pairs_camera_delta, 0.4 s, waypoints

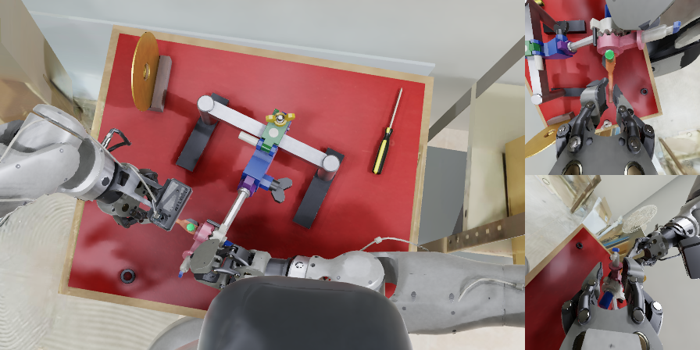R -98 139 1053, -96 -10 27, -11 -74 -66, 35. L -158 59 1088, 52 38 77, -46 88 -12, 7. Camera 1255, 0 -17 -99

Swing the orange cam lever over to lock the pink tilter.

R: position x=-10 y=-6 z=+0 rotation rx=+0.0 ry=+0.1 rz=+0.3 grip=+1 | L: position x=+0 y=+0 z=+0 rotation rx=+0.0 ry=-0.1 rz=+0.1 grip=-7
